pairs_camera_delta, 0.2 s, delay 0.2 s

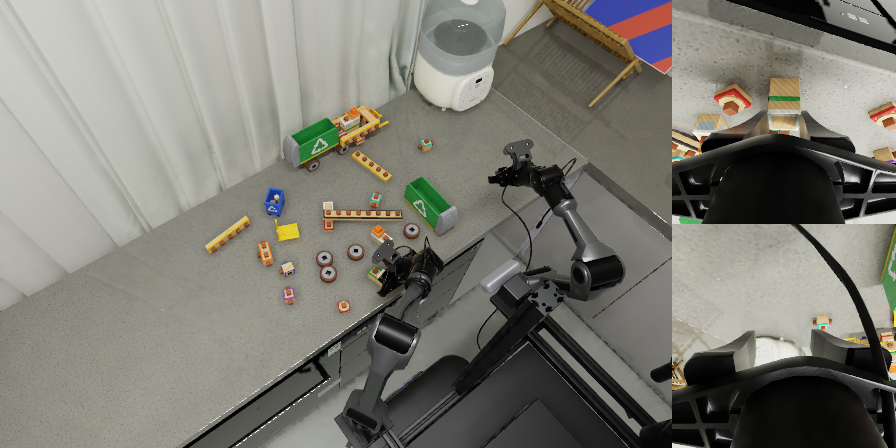R 504 -149 1390, -16 -17 97, -97 20 -13, 51. L 145 150 1374, -38 18 91, -62 68 -39, 30. Camera 1302, 0 -52 -85

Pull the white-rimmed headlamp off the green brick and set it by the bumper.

R: position x=-8 y=+5 z=-2 rotation rx=+5.7 ry=+0.1 rz=-5.1 grip=+8 | L: position x=+0 y=-12 z=-20 rotation rx=+2.0 ry=+2.5 rz=-0.4 grip=-30
